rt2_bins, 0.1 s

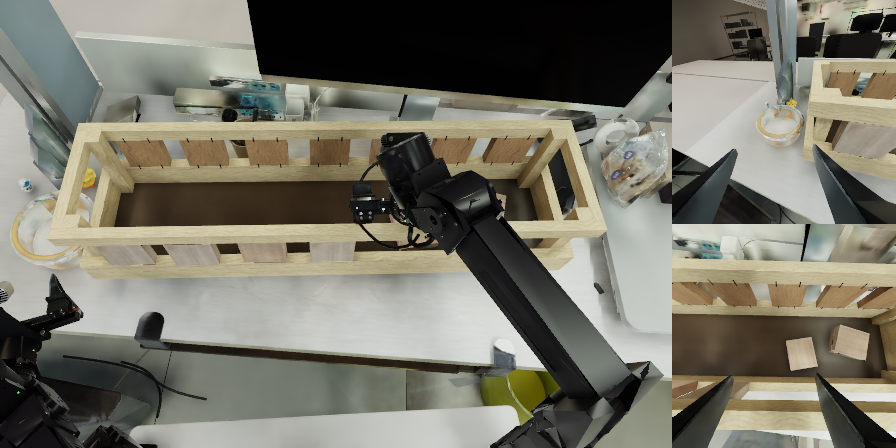R 389 -118 237, 56 4 -83, 8 -100 0, 87. L 238 461 186, 92 31 -25, 32 -95 -1, 86. Camera 0 -2 892, 46 -2 -89, 1 -100 3

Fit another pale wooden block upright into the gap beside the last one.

0 132 126 125 128 138 131 0 128 128 128 128 128 128 0
